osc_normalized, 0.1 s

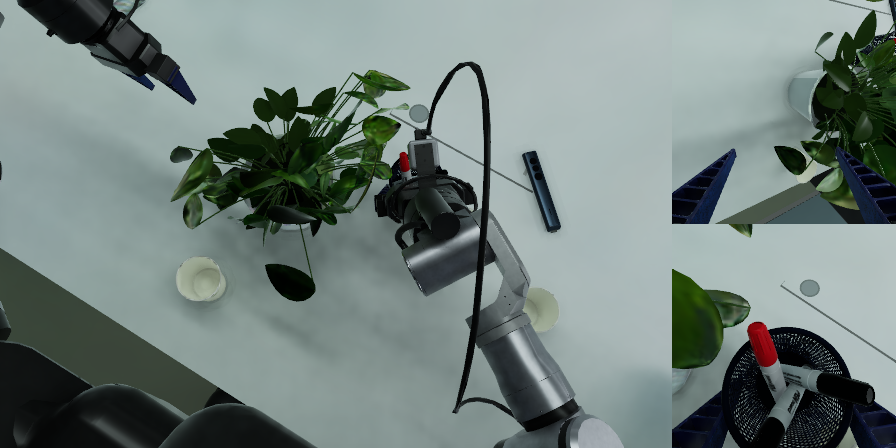R 517 26 96, 48 39 -78, 63 -78 1, 87. L 407 403 241, 9 -47 -88, 0 -88 47, 103. Camera 199 -11 1032, 20 12 -97, 52 -86 0

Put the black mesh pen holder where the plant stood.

[-0.084, -0.011, 0.000, -0.001, -0.004, 0.023, 0.11, 0.000, 0.000, 0.000, 0.000, 0.000, 0.000, -0.99]
